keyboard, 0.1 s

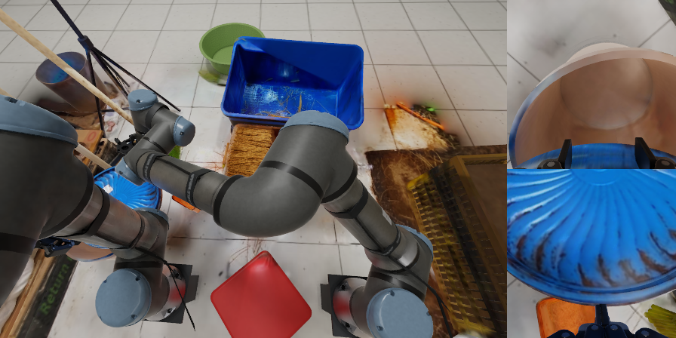R -390 704 344, -24 93 -26, -71 1 70, 0. L -617 701 111, 19 97 17, -70 1 71, 60. Camera 1015, -2 89 45, 100 3 0

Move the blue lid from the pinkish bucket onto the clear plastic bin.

R> d5 w1 L> d4 w2 x1
